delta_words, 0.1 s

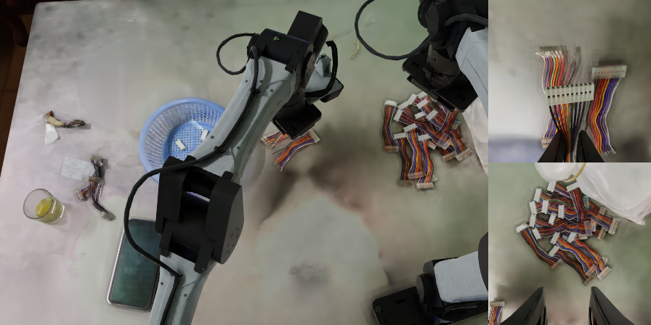R 221 671 357, 18 97 16, 69 0 -72, 31. L -8 811 380, 1 100 4, 61 3 -79, 11. Camera 864, -10 93 36, 99 11 0

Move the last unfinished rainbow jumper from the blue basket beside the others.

R right 0 open 1 L down 34 near 10 tipnear 3 tipleft 1 close 11
